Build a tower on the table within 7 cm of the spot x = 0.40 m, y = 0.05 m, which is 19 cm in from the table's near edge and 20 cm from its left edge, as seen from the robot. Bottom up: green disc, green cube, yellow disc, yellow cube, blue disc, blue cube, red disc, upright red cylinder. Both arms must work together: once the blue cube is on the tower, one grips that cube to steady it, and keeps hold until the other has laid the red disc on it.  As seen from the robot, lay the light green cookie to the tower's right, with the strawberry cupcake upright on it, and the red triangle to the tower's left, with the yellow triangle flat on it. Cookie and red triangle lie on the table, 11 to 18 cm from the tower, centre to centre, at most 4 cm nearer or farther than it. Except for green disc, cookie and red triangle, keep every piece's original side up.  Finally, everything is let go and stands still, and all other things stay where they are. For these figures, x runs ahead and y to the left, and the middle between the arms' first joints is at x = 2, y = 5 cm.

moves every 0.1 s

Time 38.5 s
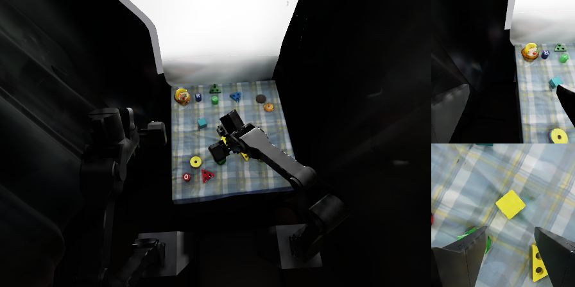C569 R514704334481591537591502541047 L440650324494564576600502506087

R594482570499547500500
R607481562500549500500
R606483547501545500500
R590487530501536500500
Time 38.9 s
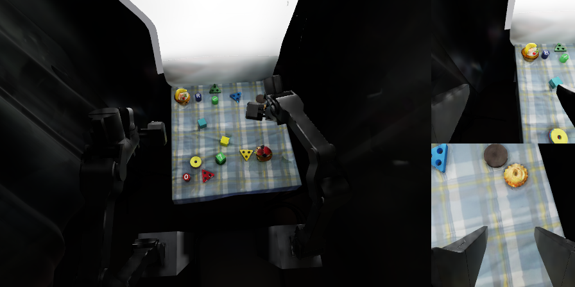C569 R554698358508591541598502479047 L440650324494564576600502506087

R557493515501522500500
R523497505500509500500
R504500501
hold
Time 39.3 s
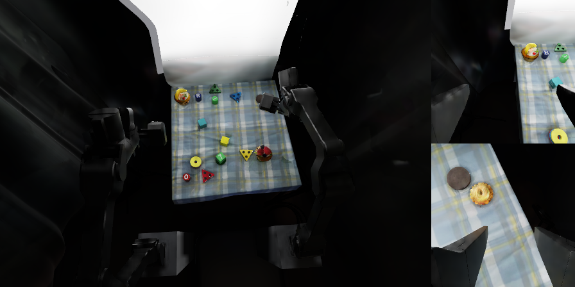C569 R563696361513591540594501466047 L440650324494564576600502506087

hold
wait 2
L512517505496505501500
L542560513486519504500
L576609510476535507500
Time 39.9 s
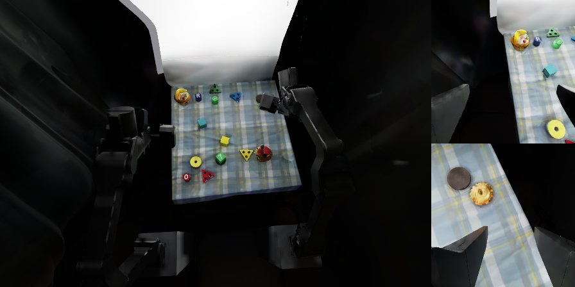C569 R563696361513591540594501466047 L450665328505573568599504489087

L592637488471543509500
L556585484482527506500
L543568473486523505500
L533553474489519504500
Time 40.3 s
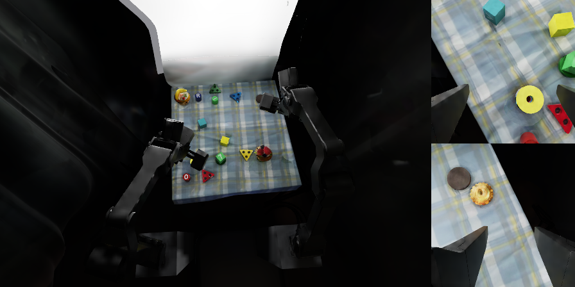C569 R563696361513591540594501466047 L475702321522589540586502449087

L522539479492513503500
L503507497
L499499502
hold
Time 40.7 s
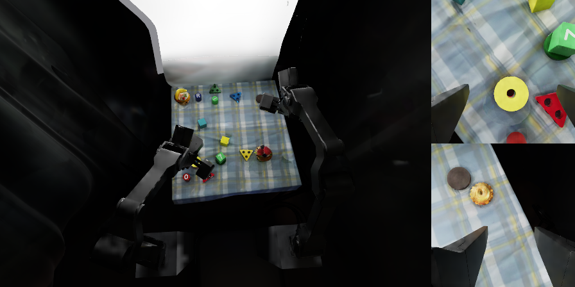C569 R563696361513591540594501466047 L478707318524591534582500443087

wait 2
L499506499500500501495
L499512498500500501495
L499515497500500501490
L499514497499501500490
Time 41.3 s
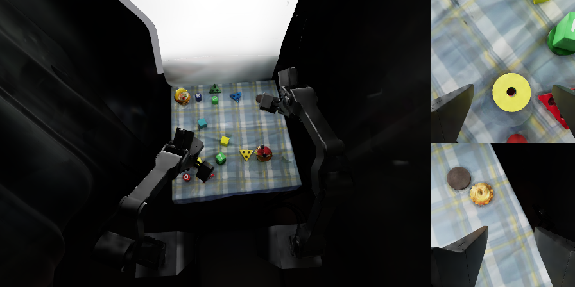C569 R563697361513591540594501466047 L478711317523591534582501443072

L499510498500501500490
L499508500500500500496
L500507500500500500490
L500507499499500500494
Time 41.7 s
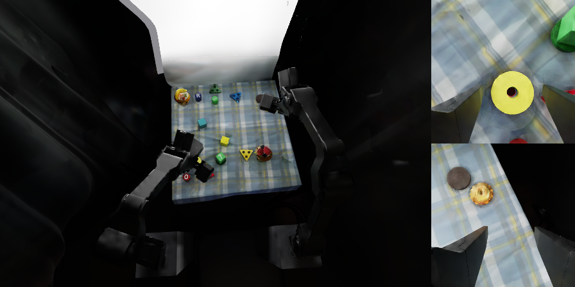C569 R563697361513591540594501466047 L478714317523591534582501442058

L500505499500500500491
L500504499500500500492
L500502500500500500490
L500501500499500500495
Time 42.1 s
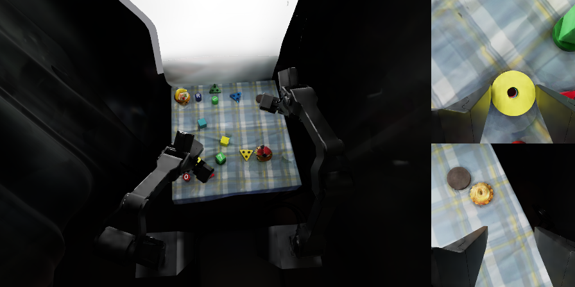C569 R563697361513591540594501466047 L478715317523591534582501442042

L500501500500500500490
L500500500500500500495
L500501499500500500495
L500498499500500500490
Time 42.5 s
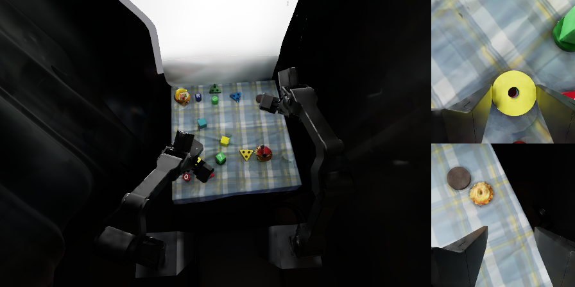C569 R563697361513591540594501466047 L478715317523591534582501442040

L500496499499500500495
L500490500500500500495
L500485501501500500495
L500484500500500500505
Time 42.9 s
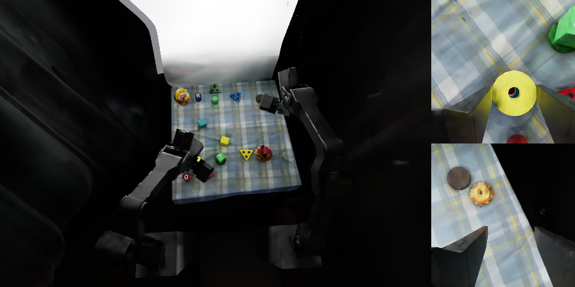C569 R563697361513591540594501466047 L478712316523591534582501442040

L500484500
L500486500
L500493500
L501498501
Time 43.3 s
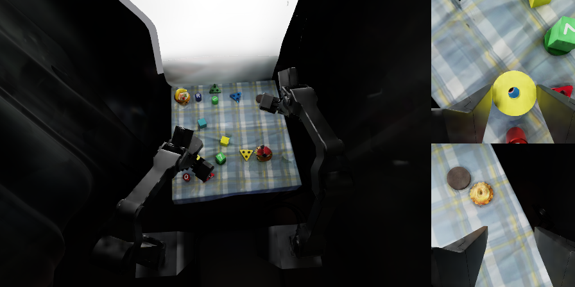C569 R563697361513591540594501466047 L478708316523592533582501442040

hold
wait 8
L514498503
L548494510500498500500
L576494509500497499500
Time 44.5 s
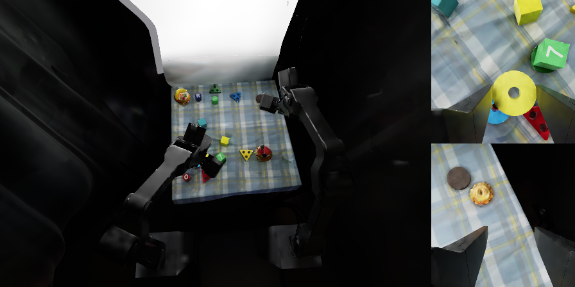C569 R563697361513591540594501466047 L490706319522591534582501443040

L569496504
L533499500
L505501500
L498501500
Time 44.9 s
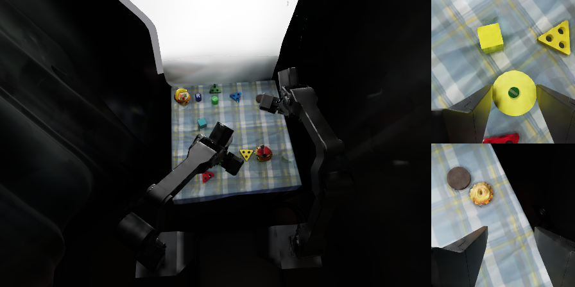C569 R563697361513591540594501466047 L503706321522591534583501445040

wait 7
L500502500
L500504500
L500506500
L499508500
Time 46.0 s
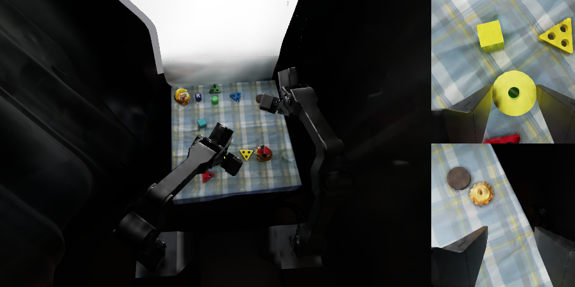C569 R563697361513591540594501466047 L503707320522591534583501445040

L500506500
L500506500
L501504500
L500503500
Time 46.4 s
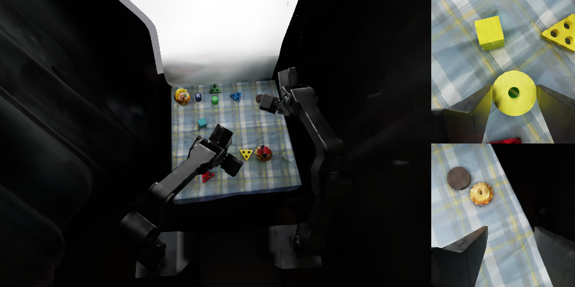C569 R563697361513591540594501466047 L503710320522591534583501445040

L500502500500500500516
L500501500500500500516
L500500500500500500510
hold
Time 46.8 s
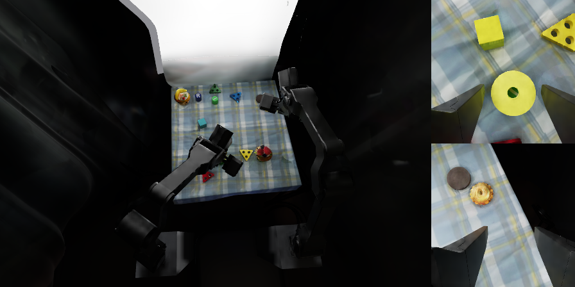C569 R563697361513591540594501466047 L503710320522591534583501444056

L500495500
L500490500
L500487501501500500495
L499486500500500500495
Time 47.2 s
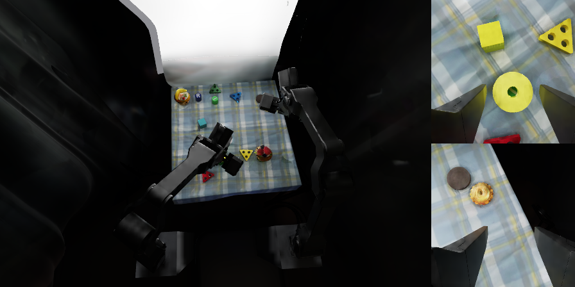C569 R563697361513591540594501466047 L503706321522591535583501445050

L499492500
L500496500
hold
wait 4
L502501505500498500500
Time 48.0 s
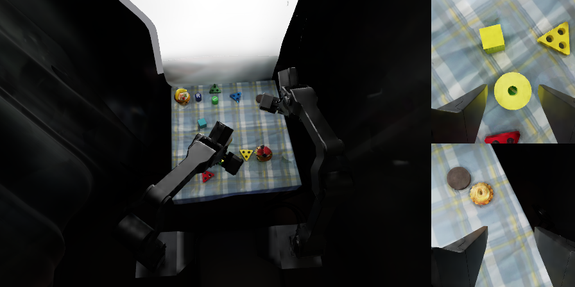C569 R563697361513591540594501466047 L503705321522591534583501445050

L506502520500493499500
L509504534500487499500
L511507542500484500500
L510508539500485500500
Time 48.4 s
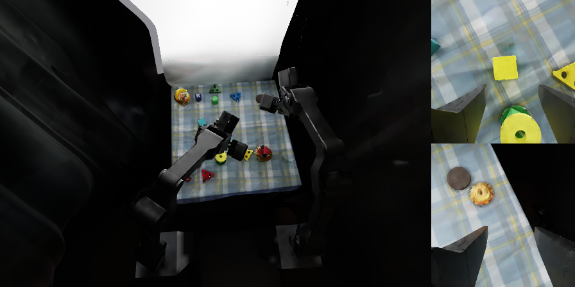C569 R563697361513591540594501466047 L506707334516591538591501459050

L506506526500489499500
L502503511500495499500
L500501503
hold
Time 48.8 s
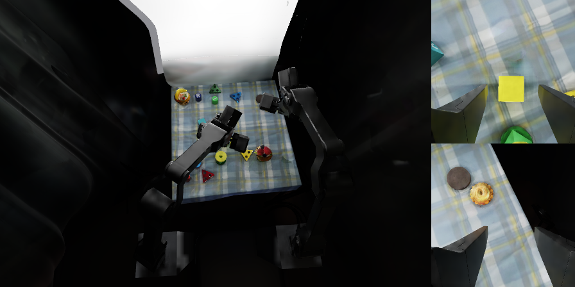C569 R563697361513591540594501466047 L506708339514591539594500466050

hold
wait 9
L500506500
L500512500
L499515500
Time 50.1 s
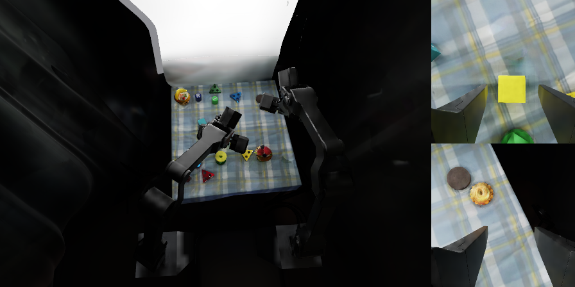C569 R563697361513591540594501466047 L506712339514591539594500466050

L501514501
L501514500
L500512500
L500508500500500500495
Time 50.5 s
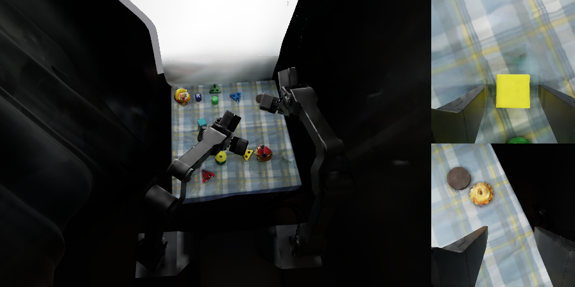C569 R563697361513591540594501466047 L506717339514591539594500466049

L501505500500500500495
L500503500500500500490
L500503500500500500494
L501501500500500500495
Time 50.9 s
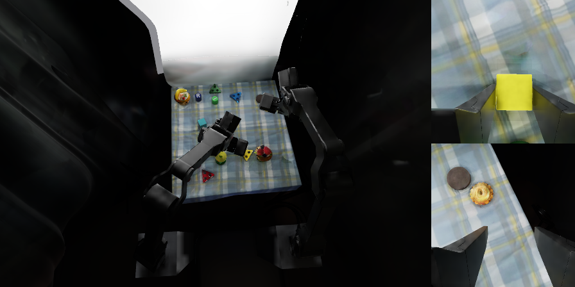C569 R563697361513591540594501466047 L506718339513591538594500466034

L500500500500500500490
L500500500500500500490
L500499500501500500490
L500499501501500500490
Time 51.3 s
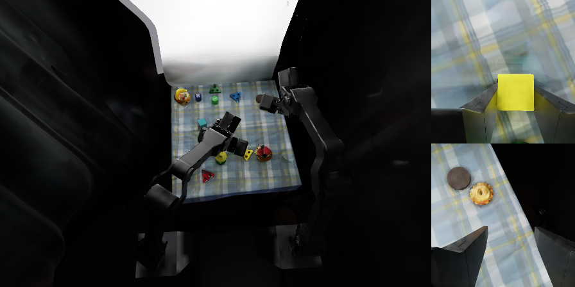C569 R563697361513591540594501466047 L506718339513591539594501466027

L499500500500500500495
L500500500500500500490
L500500500500500500495
L500500500500500500495
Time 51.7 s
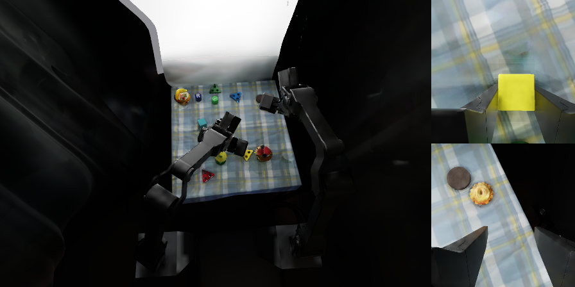C569 R563697361513591540594501466047 L506718339513591539594501466027

L501497500500500500495
L500494500500500500505
L499490500
L500486500
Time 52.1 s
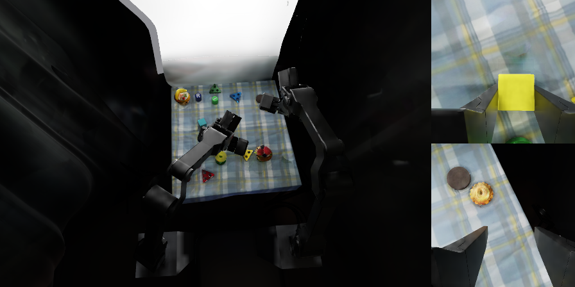C569 R563697361513591540594501466047 L506715339513591539594501466027

L500485500
L499485500
L499485500
L500487499
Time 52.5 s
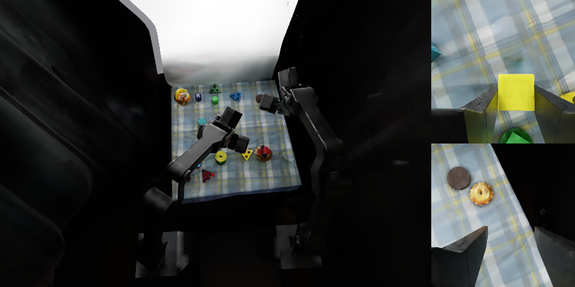C569 R563697361513591540594501466047 L506710339513591539594501466027

L500492500
L499498500
hold
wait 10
L498493488500497500500
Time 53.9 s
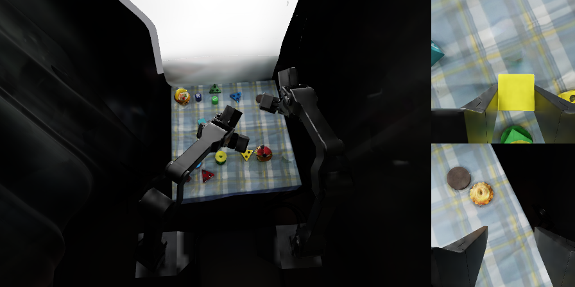C569 R563697361513591540594501466047 L506708338513591539594501466027

L492480462499491500500
L485473442499486499500
L485479450500488499500
L491490477500494500500
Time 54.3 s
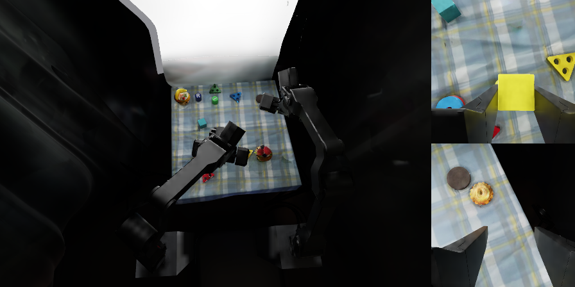C569 R563697361513591540594501466047 L502699321508591540598500481027

L497498495
hold
hold
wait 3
L500506500
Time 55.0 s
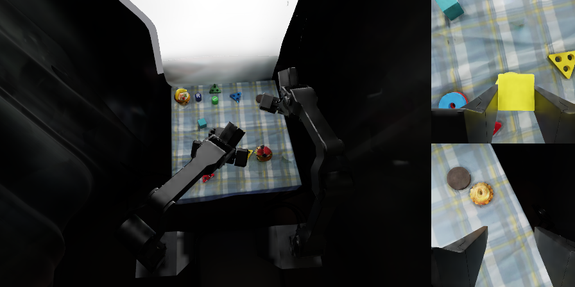C569 R563697361513591540594501466047 L502699320507591540598501481027

L501512500
L500516499
L501511499
L500508500
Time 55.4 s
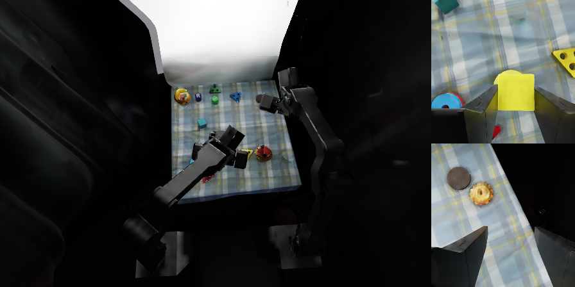C569 R563697361513591540594501466047 L502704320507591540598501481027

L500507500
L500508499
L500506500
L500504500
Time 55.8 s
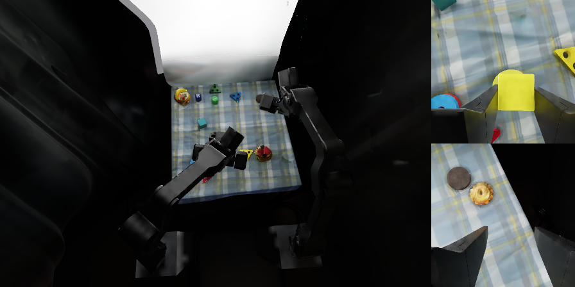C569 R563697361513591540594501466047 L502706320507591540598501481027

L500503500
L499503500500500500515
L499501500500500500515
L500501500500500500510
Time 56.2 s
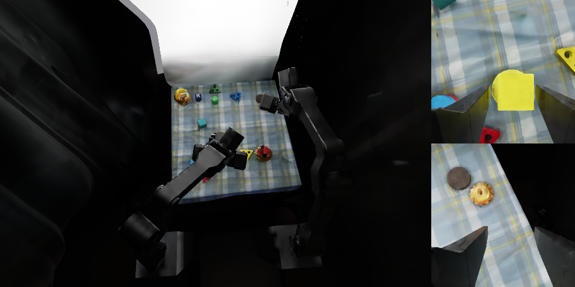C569 R563697361513591540594501466047 L502707320507591540598501481043

L500499500
L500494499
L499489499
L500484500
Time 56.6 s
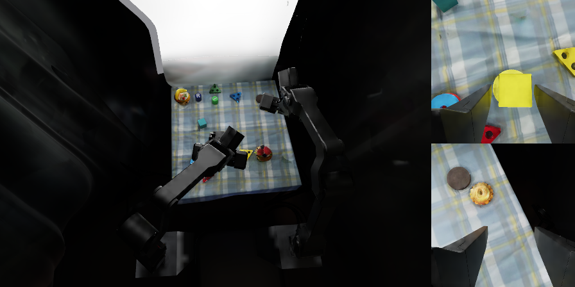C569 R563697361513591540594501466047 L502704320507591540598501481042

L500484500
L500491500
L500490500501500500524
L500488500500500500524
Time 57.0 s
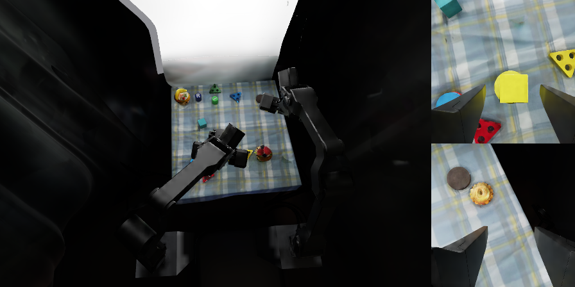C569 R563697361513591540594501466047 L502699320507591540598501481061

L500491501500500500512
L500497500
hold
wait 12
L497502496500497499500
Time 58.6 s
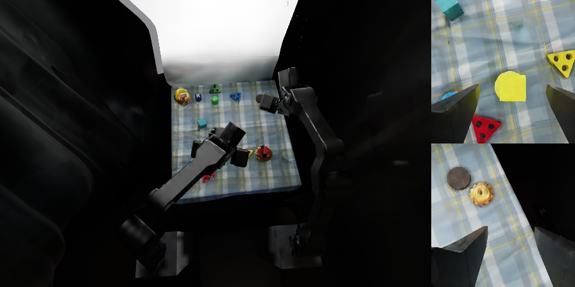C569 R563697361513591540594501466047 L502698320507591540598501481066

L488508484499491499500
L476515471499484500500
L470519465499480500500
L470519468500481500500
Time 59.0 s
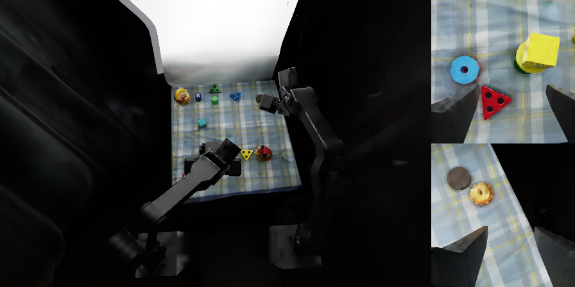C569 R563697361513591540594501466047 L493703308498592540600501503066

L478513478500487500500
L490505491500495500500
L499500498
hold
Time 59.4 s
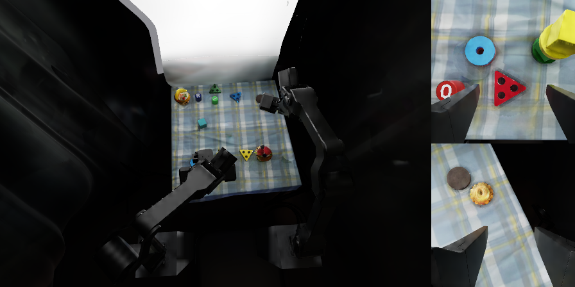C569 R563697361513591540594501466047 L489705304495591540599501511066

hold
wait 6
L499507500
L501512500
L500516500
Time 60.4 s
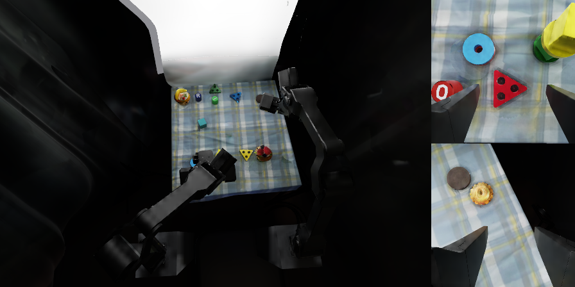C569 R563697361513591540594501466047 L489708304495591540599501511066

L500515500
L500515500
L500515500
L500515500
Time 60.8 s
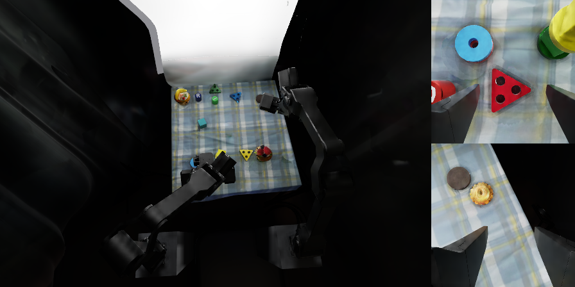C569 R563697361513591540594501466047 L489714304495591540599501510066

L500514500
L500512500
L500511500
L500509500500500500495
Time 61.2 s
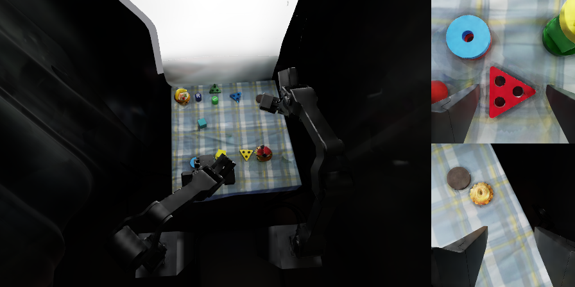C569 R563697361513591540594501466047 L489718304495591540599501510064

L501506500501500500495
L500504500500500500492
L500503500500500500495
L499501501500499500490
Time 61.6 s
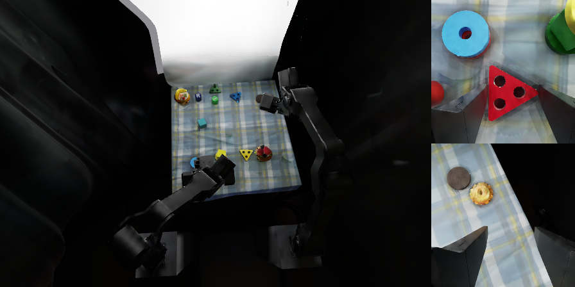C569 R563697361513591540594501466047 L489720304495591540599501510051

L500500500500499500490
L500500500500500500490
L500500500500500500490
L500500501500500500495
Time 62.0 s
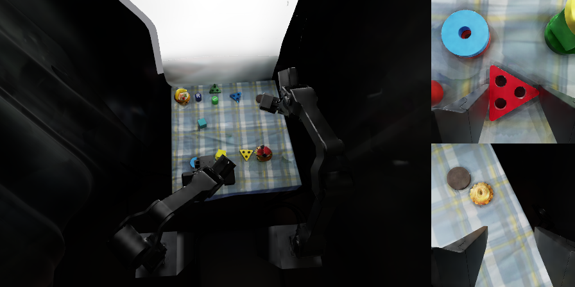C569 R563697361513591540594501466047 L490720304495591540599501511045

L500500500500500500495
L500497500500500500495
L500496499500500500505
L501490500
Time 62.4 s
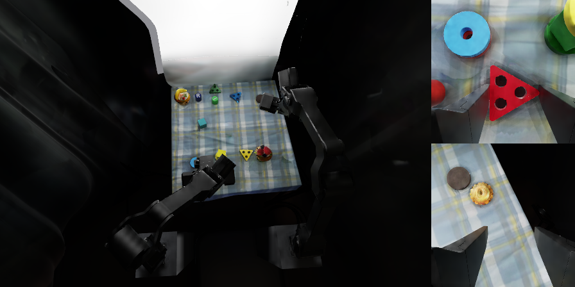C569 R563697361513591540594501466047 L489719304495591540599501511045

L500486500
L499484501
L500484501
L500485500
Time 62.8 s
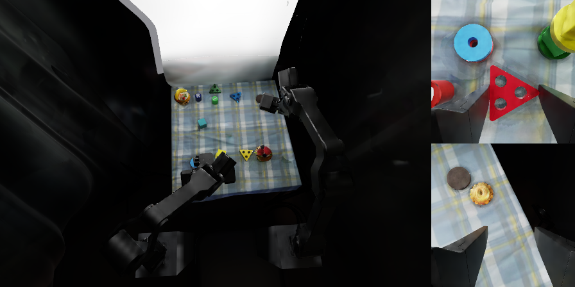C569 R563697361513591540594501466047 L489713304495591540599501511045

L500486500
L500492500
L500497500
hold
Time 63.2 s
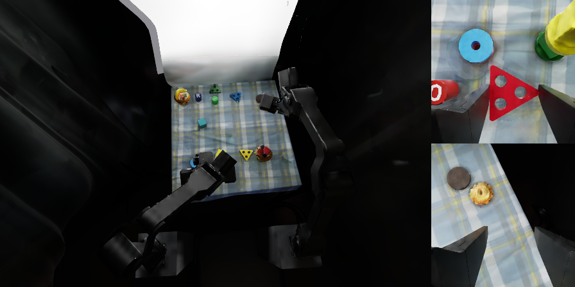C569 R563697361513591540594501466047 L489710304495591540599501511045

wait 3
L496501506500498500500
L484501520500493500500
L466502536500487500500
L452503544500484500500
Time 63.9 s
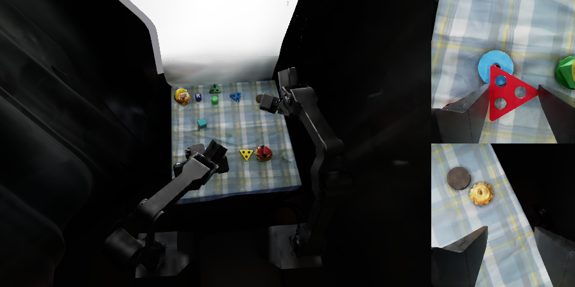C569 R563697361513591540594501466047 L480711313490591540597501523045

L446504543500483500500
L450503535500485500500
L465502522500490500500
L485501509500496500500
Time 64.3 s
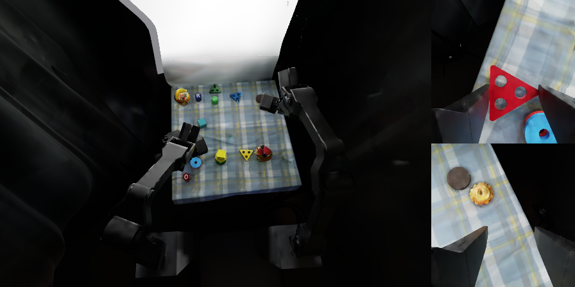C569 R563697361513591540594501466047 L462712324483591537592501540045

L498500501
hold
hold
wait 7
L500506500
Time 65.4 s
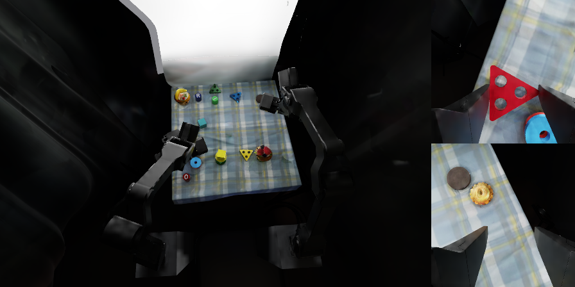C569 R563697361513591540594501466047 L462712324483591537592501540045

L499511501
L500513501
L501510501
L500506500
